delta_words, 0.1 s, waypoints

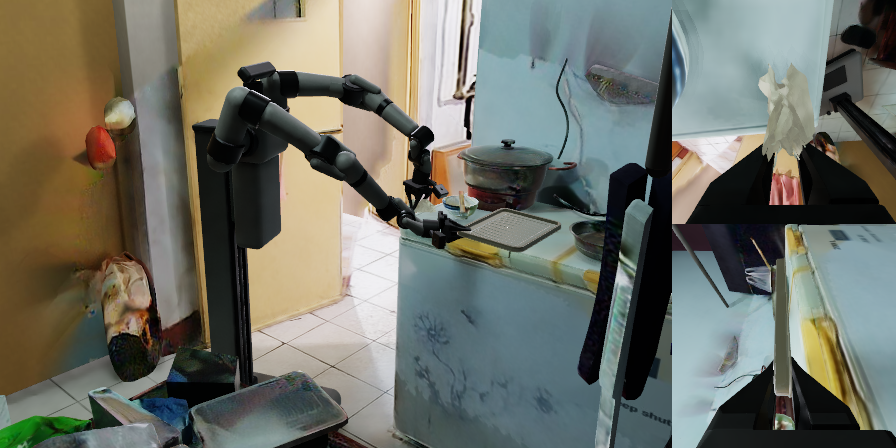R 396 686 1807, 99 5 -10, -5 100 1, 14. L 269 686 2051, -11 99 11, -75 -1 -66, 24. Camera 726, 0 34 94, 100 0 0

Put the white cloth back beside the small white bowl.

R right 4 down 24 away 16 cw 2 tipleft 1 close 14 L down 12 tipaway 1 close 24
